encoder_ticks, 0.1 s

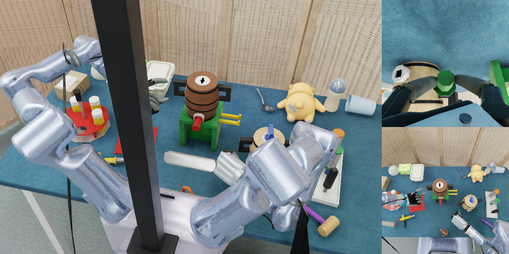R joints 58 -100 -33 -96 -68 94 -81, 318 -123 67, 67 -17 -72, 29 95 4, 19, tips 3 77 130, 5 121 137, -7 87 84, -25 86 81, -44 91 80. L joints -40 -77 -79 -84 -90 72 33, 458 138 236, 62 -78 0, 0 0 -100, 67, tips -1 51 138, 0 138 146, 11 83 87, 29 84 82, 48 90 80. Camera -438 -171 1050, 67 17 -72, 24 -97 0
2711,914,1670,959,1275,3112,1123,19,3,77,130,5,121,137,-7,87,84,-25,86,81,-44,91,80,1592,1167,1147,1092,1022,2867,2426,67,-1,51,138,0,138,146,11,83,87,29,84,82,48,90,80

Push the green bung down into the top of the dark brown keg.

2792,1062,1662,812,1242,3097,1243,9,3,77,130,5,121,137,-7,87,84,-25,86,81,-44,91,80,1592,1167,1147,1092,1022,2867,2426,75,-1,51,138,0,138,146,11,83,87,29,84,82,48,90,80
